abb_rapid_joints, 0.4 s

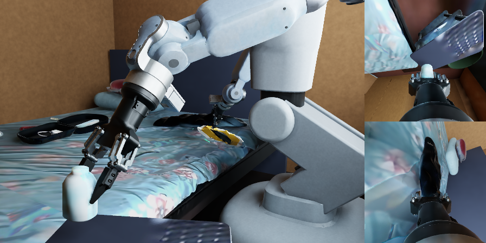R joints 19 42 -112 91 85 -21 60, 502 -470 44, 61 -51 -61, 36 -50 79, 65. L joints 143 -45 -94 -103 62 -13 46, 86 801 207, 13 62 -77, -98 21 0, 56. Camera -311 1142 433, 52 -83 -21, -85 -53 0
T_ROB_R: MoveAbsJ [19.1,41.7,-112.3,91.0,85.0,-21.3,59.7], vmax, fine, tool0;
T_ROB_R: g_MoveTo 65.0;
T_ROB_L: MoveAbsJ [143.4,-45.3,-93.9,-103.4,62.0,-13.3,46.0], vmax, fine, tool0;
T_ROB_L: g_MoveTo 56.4;

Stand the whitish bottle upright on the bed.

T_ROB_R: MoveAbsJ [19.2,41.7,-112.6,91.1,85.0,-21.2,59.7], vmax, fine, tool0;
T_ROB_R: g_MoveTo 25.0;
T_ROB_L: MoveAbsJ [143.6,-45.4,-94.3,-103.6,61.8,-13.5,46.2], vmax, fine, tool0;
T_ROB_L: g_MoveTo 47.0;
